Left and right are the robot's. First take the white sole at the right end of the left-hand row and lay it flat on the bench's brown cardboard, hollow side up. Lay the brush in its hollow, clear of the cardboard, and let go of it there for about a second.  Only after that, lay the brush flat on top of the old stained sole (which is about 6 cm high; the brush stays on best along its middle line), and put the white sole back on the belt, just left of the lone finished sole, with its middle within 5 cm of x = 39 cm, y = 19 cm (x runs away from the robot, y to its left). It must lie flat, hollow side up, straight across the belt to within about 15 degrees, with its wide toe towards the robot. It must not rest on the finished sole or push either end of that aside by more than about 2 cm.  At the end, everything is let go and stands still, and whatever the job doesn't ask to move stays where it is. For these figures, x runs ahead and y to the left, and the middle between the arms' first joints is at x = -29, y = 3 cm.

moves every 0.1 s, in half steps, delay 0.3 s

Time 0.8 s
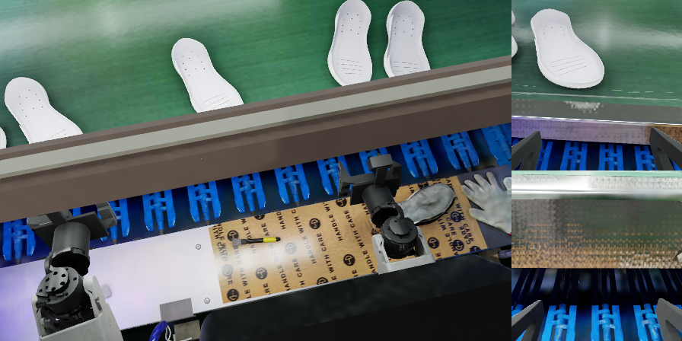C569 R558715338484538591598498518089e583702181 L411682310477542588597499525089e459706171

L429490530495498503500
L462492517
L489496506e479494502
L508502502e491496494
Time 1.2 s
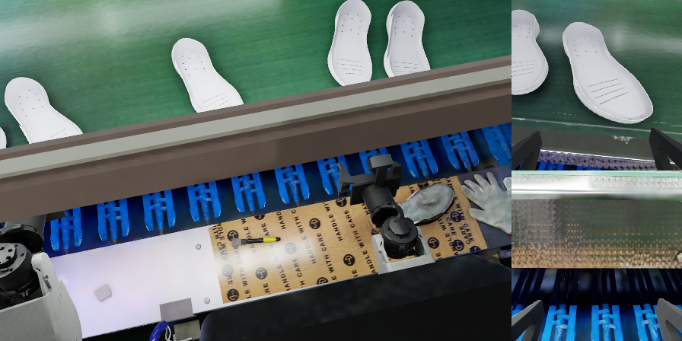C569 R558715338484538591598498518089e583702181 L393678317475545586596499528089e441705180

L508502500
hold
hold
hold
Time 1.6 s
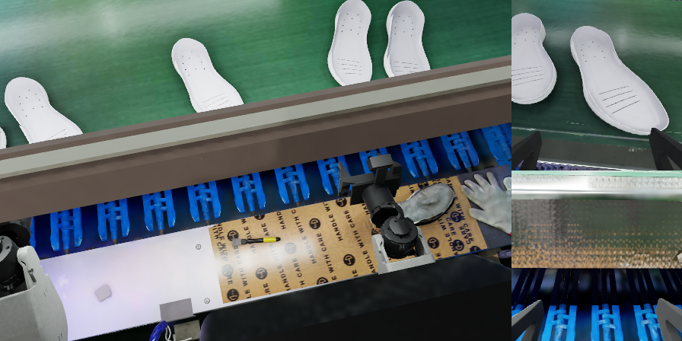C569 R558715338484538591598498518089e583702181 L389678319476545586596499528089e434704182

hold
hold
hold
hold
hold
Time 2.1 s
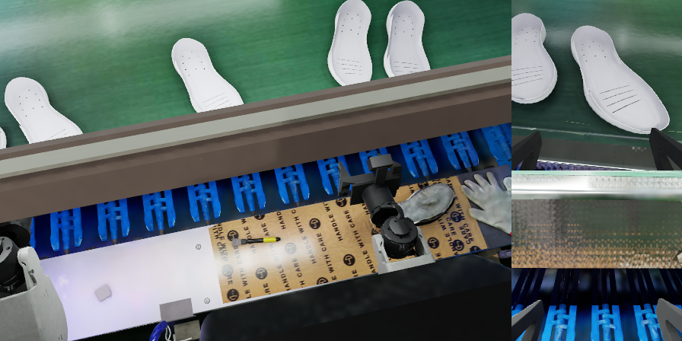C569 R558715338484538591598498518089e583702181 L389678318475545586596499528089e434704181

L489506553495484497500
L479512604489470494500
L474510646485464493500e415486658
L459496661485456495500e439488700
L455498652485456495500e467488702
L465506652485458493500e495490705
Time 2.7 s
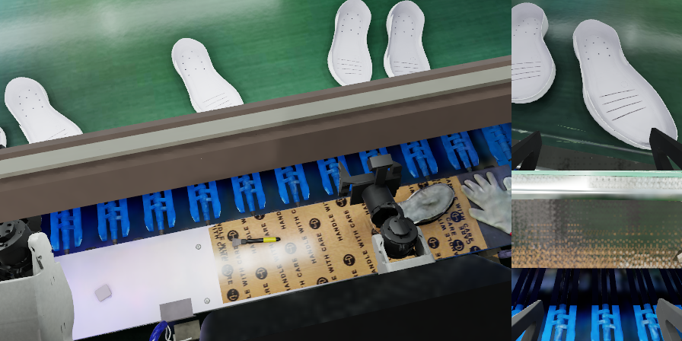C569 R558715338484538591598498518089e583702181 L389681326469549581593498537089e429703187

L471510635487466493500e495486675
L468508616491472496500e493482645
L473508592495482497500e484480607
L476506567496490497500e478480567
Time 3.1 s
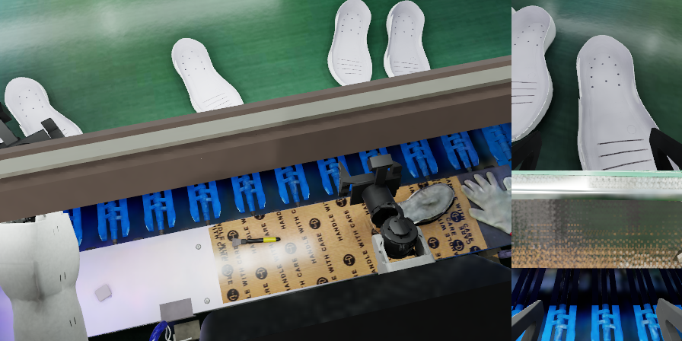C569 R558715338484538591598498518089e583702181 L384682341457554572586499552089e423702207

L485498532
L487492503
L494498499
hold
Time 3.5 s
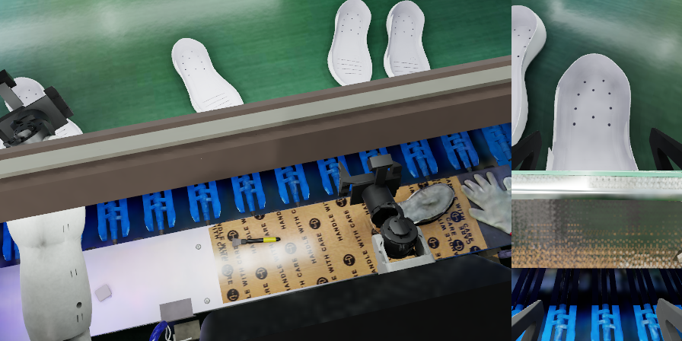C569 R558715338484538591598498518089e583702181 L381685356452558566580499559089e422699223

hold
L494510507
L492520511
L490524510
L492520509
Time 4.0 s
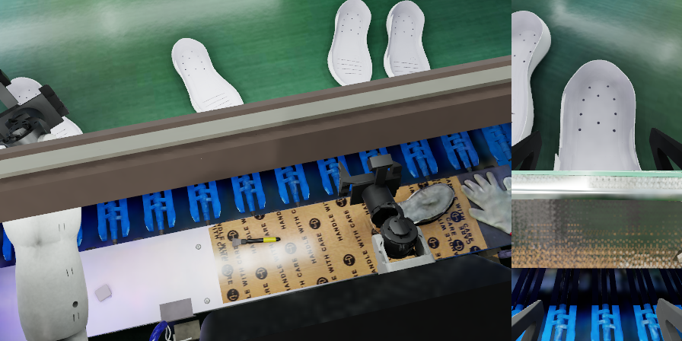C569 R558715338484538591598498518089e583702181 L379684356451558566580499560089e420698223

L494514507
L494514507e480490496
L494512507e478490496
L493510505
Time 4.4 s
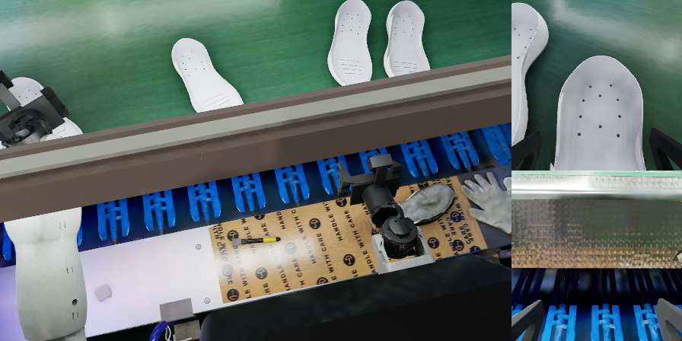C569 R558715338484538591598498518089e583702181 L378689357451558565580499560089e419698223

L489506504
L497502504
hold
hold
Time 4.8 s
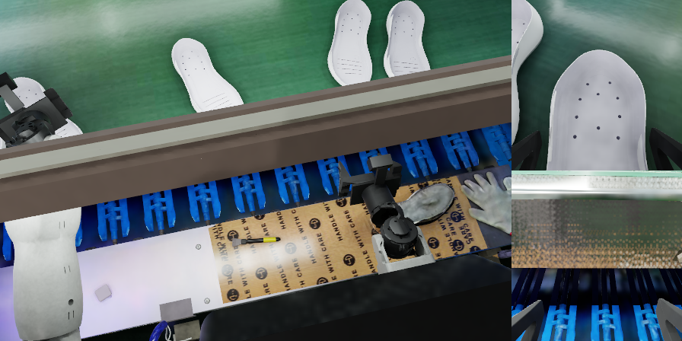C569 R558715338484538591598498518089e583702181 L377692359451558565580499560089e417697222

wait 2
L500498502502498500491
L500500500500498500491
L500500500500500500482
L500500500500500500482
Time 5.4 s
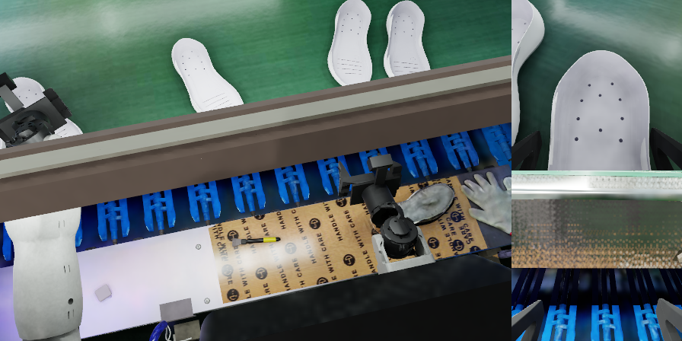C569 R558715338484538591598498518089e583702181 L377692359451558565580499560087e417697222

L500502500500500500482
L502502500500500500491
L500502498500500500491
L502502500500500500491
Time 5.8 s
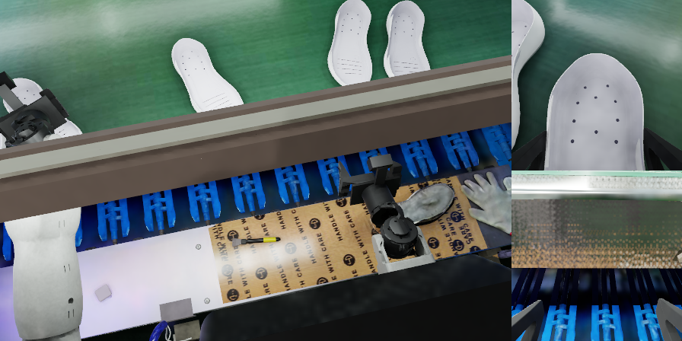C569 R558715338484538591598498518089e583702181 L377691359451557566580499560077e417697222

L500504500
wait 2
R500500500500500500460 L503490496
R498500500500500500460 L506476493
R500500500500500500460 L516464483498504500490
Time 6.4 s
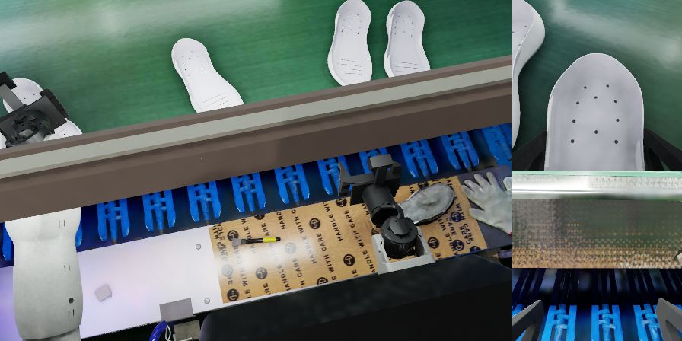C569 R558715338484538591598498518089e583702181 L377691359451557566580499560077e417697222

R500500500500500500481 L526450475500506498490
L553466441502520500490
Re514500503 L577488414502532500490e451486380
Re516500503 L599512383496542501490e426466334
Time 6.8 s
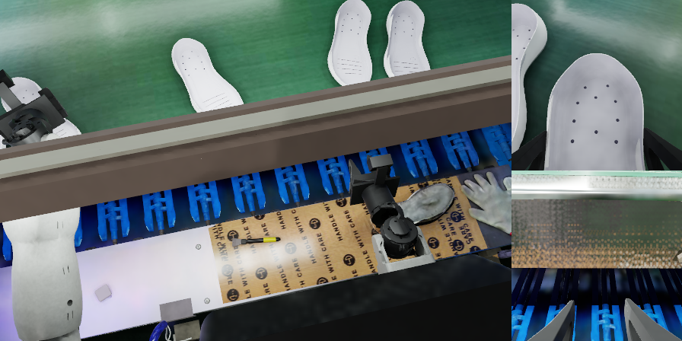C569 R558715338484538591598498518037e583702181 L378687357451558566580500559077e416697221

L603514366495546503490e411442315
L615502356497550504490e405416305
L632498343500556502490e397388293
L649500328500562502490e393358282
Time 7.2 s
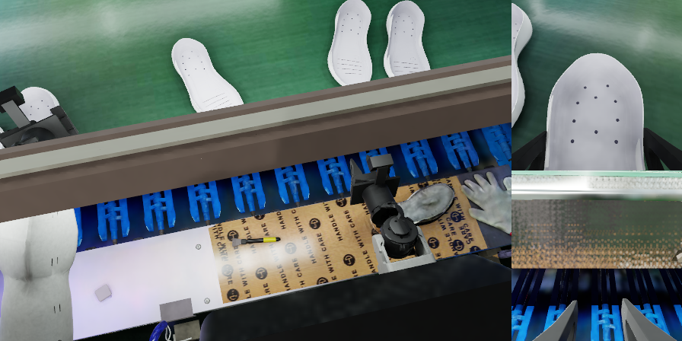C569 R558715338484538591598498518035e584702182 L390684345463557573589499546077e411695206

L669500312500568500490e395330273
L688502295500576500490e403310266
L708500281500582500490e418294261
L721496274500586500490e436294263
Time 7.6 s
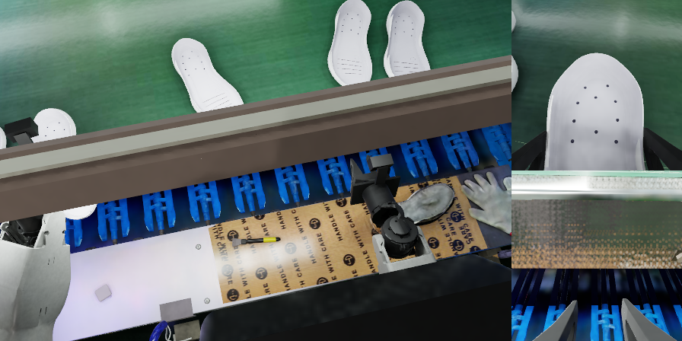C569 R559715338484538591598498518035e585702182 L399682333473556579595500533077e403689189

L735496266500592500490e459298261
L752498272500598498490e474310276
L768504275500604498490e485324293
L786516297500612498490e479344334
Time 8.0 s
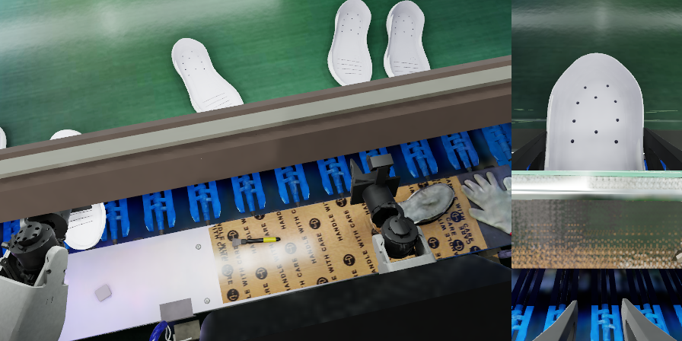C569 R558715338484538591598498518035e585701182 L406683321483555582598500520077e397679173

L798526318498616498490e467362381
L813550343498620498490e449386439
L814570370496620497490e437416497
R508516491495486493500 L788602399492606498490e448468547
